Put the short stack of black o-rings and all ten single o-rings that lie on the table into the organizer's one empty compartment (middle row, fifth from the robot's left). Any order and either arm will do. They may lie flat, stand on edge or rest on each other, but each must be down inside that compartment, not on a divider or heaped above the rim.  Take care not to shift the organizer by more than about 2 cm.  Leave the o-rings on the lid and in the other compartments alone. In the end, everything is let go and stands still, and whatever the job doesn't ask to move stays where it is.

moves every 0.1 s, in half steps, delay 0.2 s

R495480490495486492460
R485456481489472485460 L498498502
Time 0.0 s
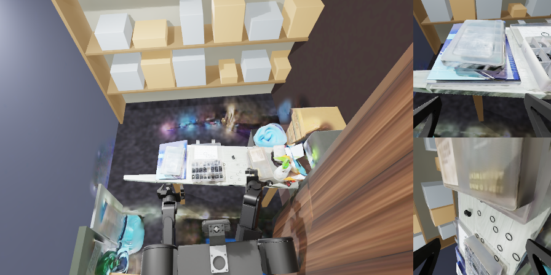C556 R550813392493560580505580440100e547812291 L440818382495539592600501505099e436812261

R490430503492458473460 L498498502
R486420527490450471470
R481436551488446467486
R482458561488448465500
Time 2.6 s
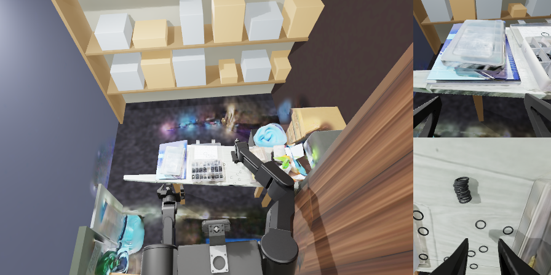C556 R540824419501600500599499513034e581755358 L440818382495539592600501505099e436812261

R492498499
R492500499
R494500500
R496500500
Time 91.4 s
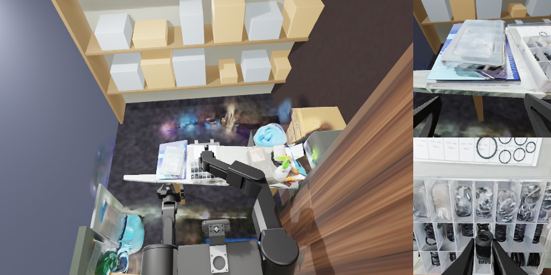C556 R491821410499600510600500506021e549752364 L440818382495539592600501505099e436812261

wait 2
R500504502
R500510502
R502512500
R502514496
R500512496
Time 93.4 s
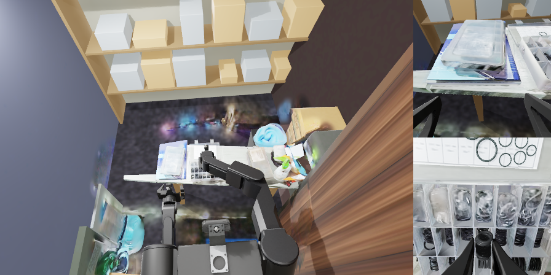C556 R491823411500599510600500506022e548753363 L440818382495539592600501505099e436812261

hold
R506476498500500500512
R510452497500500500511
R530434494506498502507
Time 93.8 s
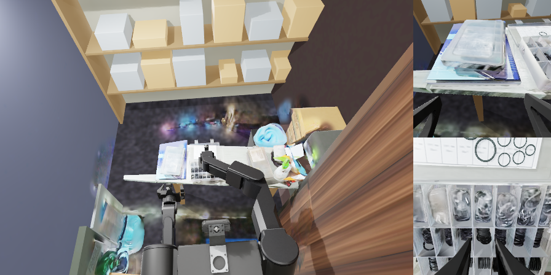C556 R492823410500600509600499504033e550752364 L440818382495539592600501505099e436812261

R562424500514498501500
R587442492514498499500
R585458482512496499500
R580470475512494501500
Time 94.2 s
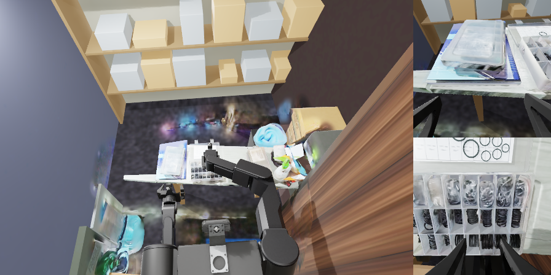C556 R501812408500599514600500503039e561749364 L440818382495539592600501505099e436812261

R582474475512496501500
R586482476510498501500e594484478
R582492473508498501500e588490474
R562498474504498498500
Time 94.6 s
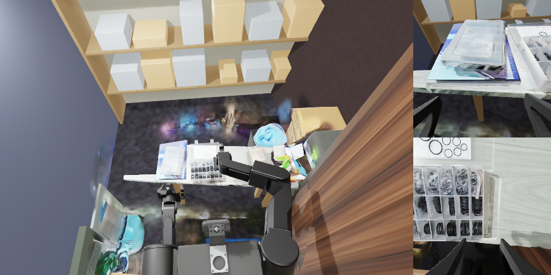C556 R517807405499597523600500505039e578747361 L440818382495539592600501505099e436812261

R543498483506498500500
R517498487
R511500493
R506496500
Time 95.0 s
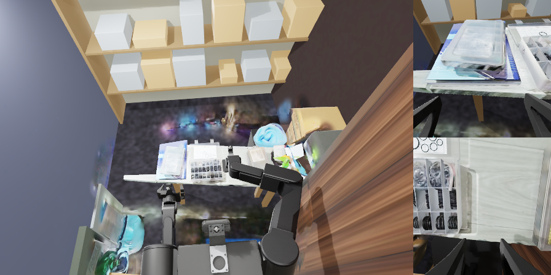C556 R525808400499597524600500506039e588747358 L440818382495539592600501505099e436812261

R506496500
R506496500
R506496500
R508496503
R506498502
R504498502
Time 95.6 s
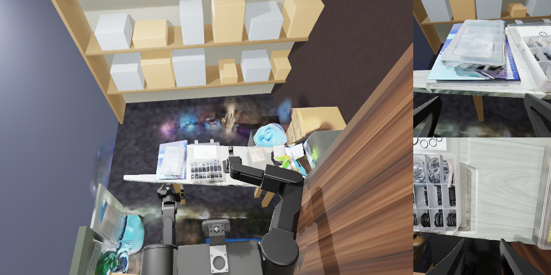C556 R525807400498597525600500506039e589747358 L440818382495539592600501505099e436812261

hold
hold
hold
hold
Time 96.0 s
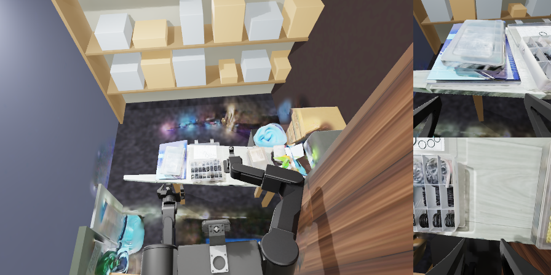C556 R526807400499597525600500506039e589747357 L440818382495539592600501505099e436812261

hold
hold
hold
hold
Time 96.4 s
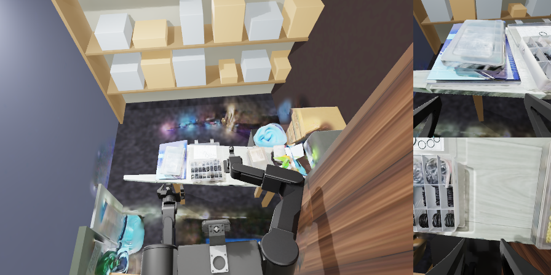C556 R526807400499597525600500506039e589747357 L440818382495539592600501505099e436812261

hold
hold
hold
hold
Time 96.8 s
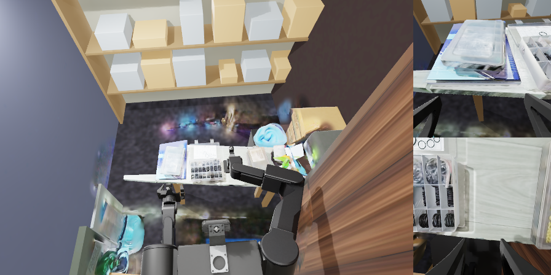C556 R526807400499597525600500506039e589747357 L440818382495539592600501505099e436812261

done
